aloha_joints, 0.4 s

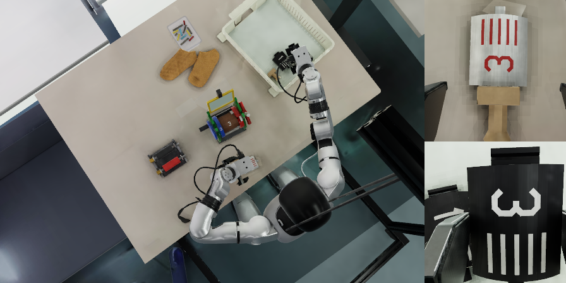R joints -65 -41 -8 44 0 57 16, 445 -339 110, 76 -25 -61, -16 -97 20, 50. L joints -78 74 -74 -33 -50 38 -41, 203 57 60, -8 -54 -84, -99 12 1, 71. Camera 188 191 1474, 11 -7 -99, -55 -84 0
[-1.356, 1.289, -1.292, -0.571, -0.874, 0.661, -0.721, 0.88, -1.134, -0.709, -0.132, 0.760, 0.002, 0.991, 0.273, 0.61]

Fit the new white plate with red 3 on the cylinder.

[-1.426, 0.936, -1.345, -0.547, -0.935, 1.043, -0.488, 0.88, -1.131, -0.709, -0.132, 0.740, 0.004, 0.996, 0.266, 0.79]
